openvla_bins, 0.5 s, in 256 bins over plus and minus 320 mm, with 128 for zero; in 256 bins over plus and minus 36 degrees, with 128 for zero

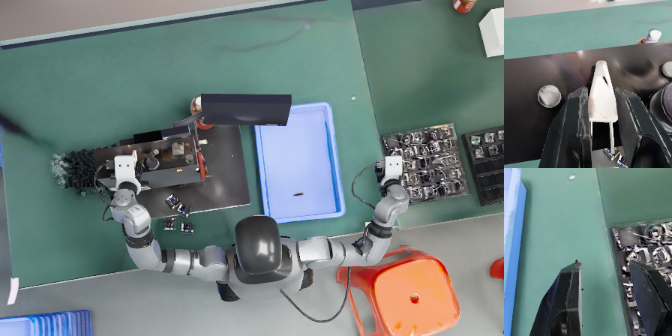R 402 -15 1901, -5 -63 78, 100 -6 1, 35. L -315 -17 1669, 0 -67 74, 100 -1 0, 19. Camera 2013, 0 -19 -98

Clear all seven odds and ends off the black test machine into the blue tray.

128 128 128 128 128 128 115 128 127 125 129 129 129 0
